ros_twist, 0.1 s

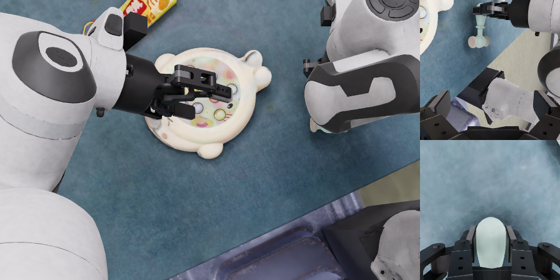R 358 -247 35, -2 2 -100, -44 -90 -1, 28. L 367 11 252, -41 -70 -59, -18 -57 80, 85. Camera 206 88 945, 16 -8 -98, -43 -90 0

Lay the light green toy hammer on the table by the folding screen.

right_twist: {linear: {x: -0.002, y: -0.004, z: 0.001}, angular: {x: 0.00, y: 0.00, z: 0.00}}
right_gripper: {position: 0.000}
left_twist: {linear: {x: 0.000, y: 0.000, z: 0.000}, angular: {x: 0.00, y: 0.00, z: 0.00}}
left_gripper: {position: 0.085}
